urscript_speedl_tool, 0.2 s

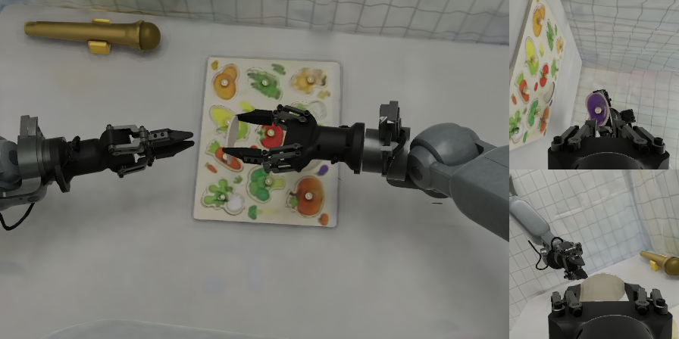R -30 936 358, -97 17 17, 22 33 92, 66. L -100 923 343, 98 5 20, 2 -99 16, 25. Camera 1086, 0 95 31, 100 0 0

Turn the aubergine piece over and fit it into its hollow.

speedl(in_tool([0.011, -0.019, 0.020, 0.19, 0.21, -0.05]), a=5) # right
rq_move(185) # right
speedl(in_tool([0.000, 0.000, 0.000, 0.00, 0.00, 0.00]), a=5) # left
rq_move(186) # left
